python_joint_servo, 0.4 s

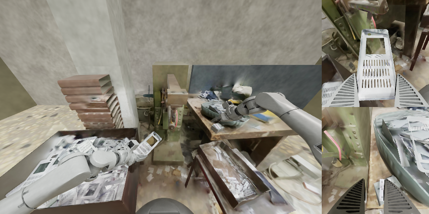R joints -16 -63 -18 -87 70 -69 -4, 662 -447 901, 59 6 -80, 8 -100 -2, 47. L joints 74 60 4 -144 -38 53 5, 448 163 811, 64 -31 -70, -64 -72 -26, 95. Base. Camera 42 24 1405, 86 -1 -50, -1 -100 0
right.servo_j([-0.284, -1.091, -0.323, -1.512, 1.225, -1.200, -0.073])
right.gripper.move(0.047)
left.servo_j([1.289, 1.047, 0.074, -2.510, -0.664, 0.930, 0.086])
left.gripper.move(0.095)
base.move(0.000, 0.000, 0.000)

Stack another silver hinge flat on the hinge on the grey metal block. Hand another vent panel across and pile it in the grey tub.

right.servo_j([-0.406, -1.274, -0.475, -1.789, 0.966, -0.909, 0.311])
right.gripper.move(0.064)
left.servo_j([0.951, 1.126, 0.536, -2.266, -0.307, 0.561, -0.252])
left.gripper.move(0.077)
